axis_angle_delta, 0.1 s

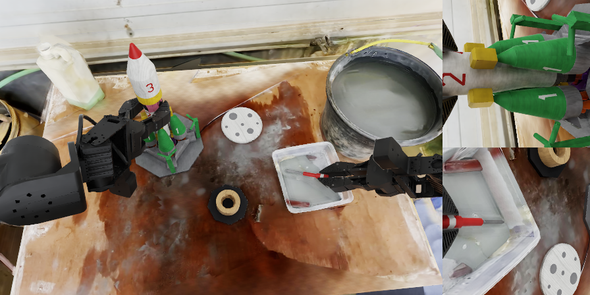R 390 -290 60, 27 59 -76, 91 -41 1, 14. L 549 123 198, 82 -29 -49, 33 94 0, 46. Camera 155 -5 761, 44 -3 -90, -7 -100 0

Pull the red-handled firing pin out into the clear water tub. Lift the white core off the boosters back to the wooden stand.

right position: -0.3 0.1 -1.6; rotation: 0.03 0.25 0.97 0.5; gripper: 2.9
left position: 0.0 0.0 0.0; gripper: 0.0
